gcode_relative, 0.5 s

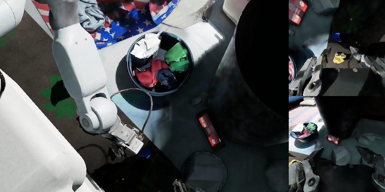R 297 -338 223, 78 20 -60, 26 -96 2, 101. L 210 -108 126, 9 -33 -94, -97 -23 -1, 61. Camera 131 -250 1352, 18 20 -96, 73 -68 0

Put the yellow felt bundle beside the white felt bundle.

T2 G91 G1 X-9.3 Y44.9 Z-5.7 A2.6 B1.3 C-8.7 S60.9
